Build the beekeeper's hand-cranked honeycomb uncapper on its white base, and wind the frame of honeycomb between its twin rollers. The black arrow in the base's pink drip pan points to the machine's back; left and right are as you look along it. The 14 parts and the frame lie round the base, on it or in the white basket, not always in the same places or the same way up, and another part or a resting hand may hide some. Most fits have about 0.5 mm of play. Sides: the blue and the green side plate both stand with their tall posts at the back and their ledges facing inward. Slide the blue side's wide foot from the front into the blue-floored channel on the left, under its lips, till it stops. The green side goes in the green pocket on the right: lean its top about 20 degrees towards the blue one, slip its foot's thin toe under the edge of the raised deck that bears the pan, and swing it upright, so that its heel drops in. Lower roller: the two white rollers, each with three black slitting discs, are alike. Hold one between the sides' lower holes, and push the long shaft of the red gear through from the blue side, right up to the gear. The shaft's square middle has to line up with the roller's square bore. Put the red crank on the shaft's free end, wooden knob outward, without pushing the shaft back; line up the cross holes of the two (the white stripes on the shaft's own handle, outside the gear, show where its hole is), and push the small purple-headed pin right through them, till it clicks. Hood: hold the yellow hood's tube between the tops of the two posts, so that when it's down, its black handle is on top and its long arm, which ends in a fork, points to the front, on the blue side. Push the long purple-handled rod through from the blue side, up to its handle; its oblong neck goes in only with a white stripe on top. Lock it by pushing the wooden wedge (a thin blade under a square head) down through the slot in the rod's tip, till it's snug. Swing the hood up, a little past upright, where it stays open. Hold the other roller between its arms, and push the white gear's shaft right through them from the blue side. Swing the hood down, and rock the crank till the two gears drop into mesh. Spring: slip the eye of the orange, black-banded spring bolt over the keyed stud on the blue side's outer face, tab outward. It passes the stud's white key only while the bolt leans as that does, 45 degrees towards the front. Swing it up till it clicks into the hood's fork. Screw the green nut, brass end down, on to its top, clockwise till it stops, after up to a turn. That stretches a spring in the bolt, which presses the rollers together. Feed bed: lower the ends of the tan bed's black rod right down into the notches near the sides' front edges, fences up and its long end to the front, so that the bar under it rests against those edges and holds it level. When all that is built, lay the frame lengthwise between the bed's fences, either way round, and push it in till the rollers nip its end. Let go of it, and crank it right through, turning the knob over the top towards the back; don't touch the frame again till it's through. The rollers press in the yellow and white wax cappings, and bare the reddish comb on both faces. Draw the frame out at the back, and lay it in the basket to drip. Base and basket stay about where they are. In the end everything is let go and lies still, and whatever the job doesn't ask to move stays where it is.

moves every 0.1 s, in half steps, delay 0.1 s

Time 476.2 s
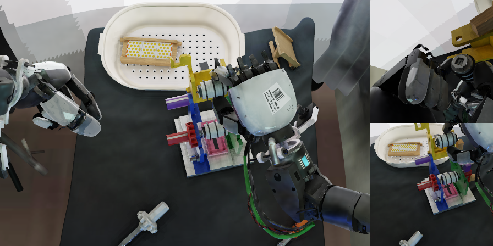C568 R512662331432554549515576437029 L459662315597524497484571568032

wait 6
L506506495504518502505
L513512491509536505505
L523516488511548505500
L526518483511556507500
L530520479511562507500
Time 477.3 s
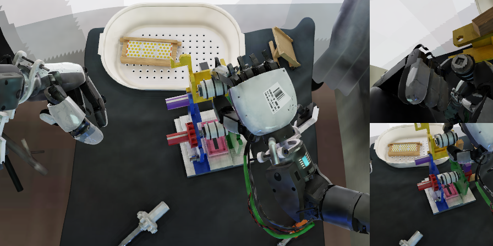C568 R512662331432554550515577437029 L462665311590531468505565576032

L532522477513568507500
L535522474513568507500
L535522474513568509500
L535522470511570509500
L537522468511572509500
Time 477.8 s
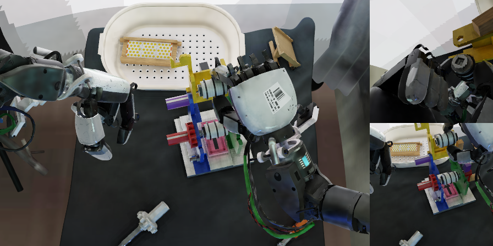C568 R512662331432554550515577437029 L468671305553544428546556569032

L537522468511572509500
L537522468513572509500
L535524466513572509500
L534524464513572509500
L532524464513572511500
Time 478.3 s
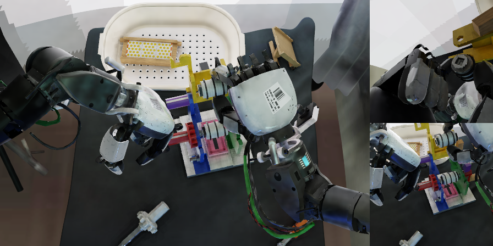C568 R512662331432554550515577437029 L475676299499558419576553537032

L531524467513572513500
L531524467513572513500
L530524465513574511500
L530524465513574511500
L530524463513574511500
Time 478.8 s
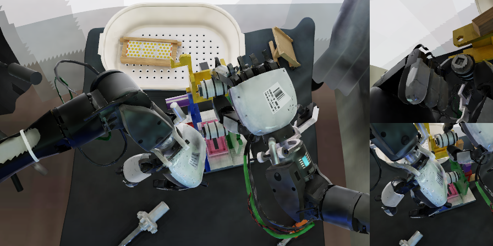C568 R512662331432554550515577437029 L481682293450565444581558494032

L527522467513568511500
L525520469513562509500
L519518474511552507500
L518516476509544507500
L512512481507536507500
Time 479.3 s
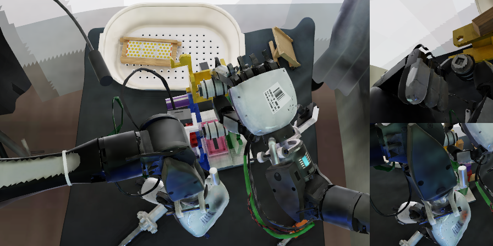C568 R512662331432554550515577437029 L486686287427566482567565464032

L512510485507532505500
L507506491504518504500
L501504494500506502500
hold
hold
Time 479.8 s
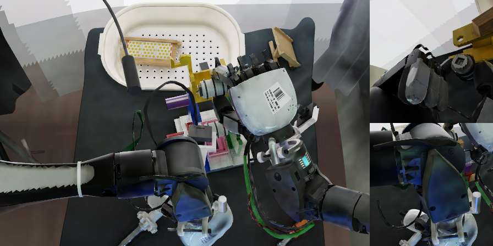C568 R512662331432554550515577437029 L488688285424564494560568458032

hold
L496520502
L494534505
L494534503
L494528505
L494524503
L492522503
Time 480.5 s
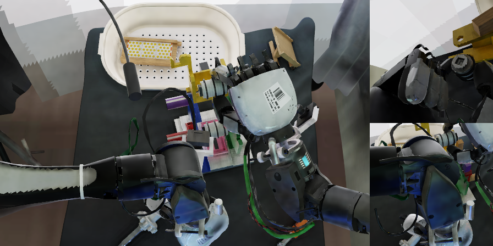C568 R512662331432554550515577437029 L487694285423564494559568457032

L492518503502498500500
L494514503
L494512501
L492512499
L492512497
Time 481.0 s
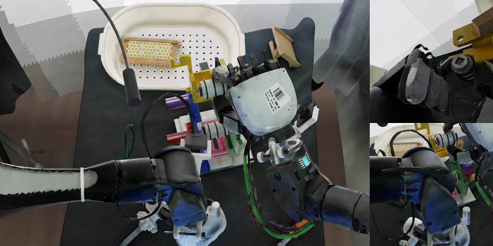C568 R512662331432554550515577437029 L486698285423564495559568457032

L494508499
L498504500
hold
hold
L496504502
L495510507
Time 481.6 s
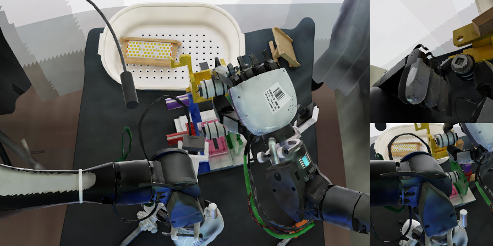C568 R512662331432554550515577437029 L485699285423564495560568457032

L494508505
L500508502
L506510499
L506510499
L504506500
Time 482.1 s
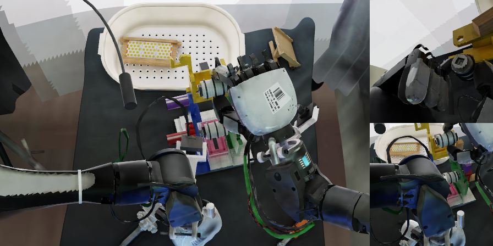C568 R512662331432554550515577437029 L484701286423564495560568458032

L502502498
hold
hold
L500500500500500500466
L500500500500500500466
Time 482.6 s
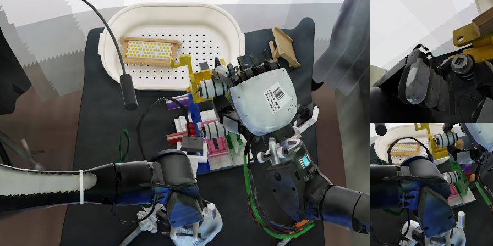C568 R512662331432554550515577437029 L485702285423564495560568458022

L500500500500500500481
L500500500500500500486
L500500500500500500486
L500500500500500500486
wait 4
L498480498
L498462496
L500450498
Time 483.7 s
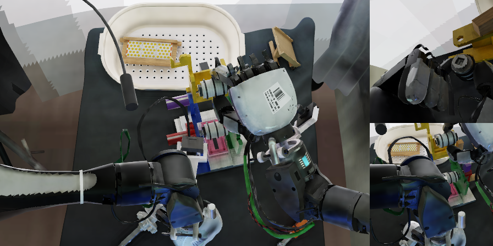C568 R512662331432554550515577437029 L485700285423564495559568458018

L498450502
L498470502
L498486500
L498496500
hold
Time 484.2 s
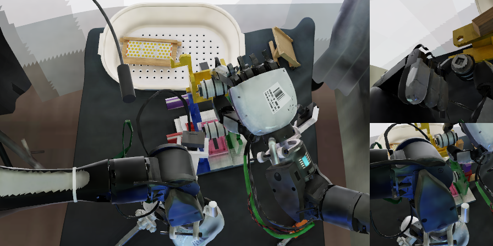C568 R512662331432554550515577437029 L485693285423564495559568457018

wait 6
L493492513499480492490
L489486525500462484490
L480478540506446477490
L473476549507436475490
L469472552505430471490
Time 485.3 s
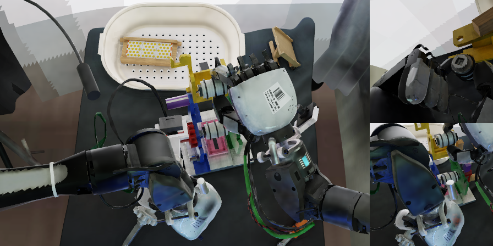C568 R512662331432554550515577437029 L482689290437573473578560480018

L468470554507428469490
L466470554507426469490
L465470552509428469490
L465470552509430469490
L466470554509428471490
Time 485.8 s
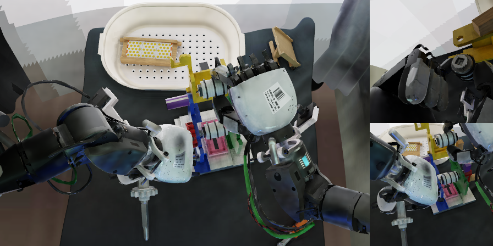C568 R512662331432554550515577437029 L477683300478584451587540530018

L467470552507428471490
L468470554509432471490
L468470554511432471490
L465470552511432473490
L465470550509434475490
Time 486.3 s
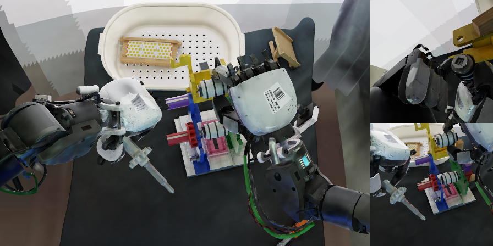C568 R512662331432554550515577437029 L470676312537584459553517583018

L465470550509434475490
L465472550510436477490
L465474546510440481490
L470478537508448485490
L473482533507456487490
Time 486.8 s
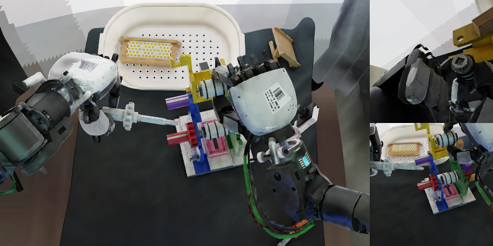C568 R512662331432554550515577437029 L463669323569572495501506600018

L489484527505464489490
L500486522503470492490
L518492520503482494490
L534494518502492496490
L525498511
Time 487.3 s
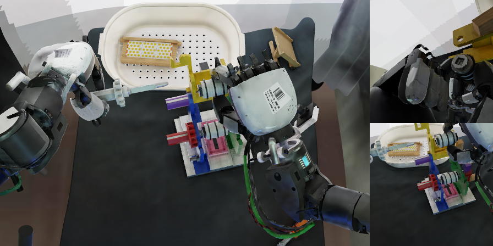C568 R512662331432554550515577437029 L462666329574566514477505597018

L513498505
L506500501
hold
hold
hold
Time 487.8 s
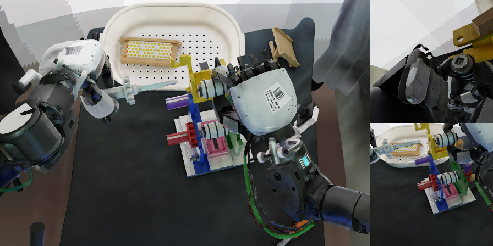C568 R512662331432554550515577437029 L464666329574566514478505597018

R498500500500506498490
R496500498500510496490
R494498497500510498490
R491498493500508498490
R494498497502510498490
R496498498502510498490
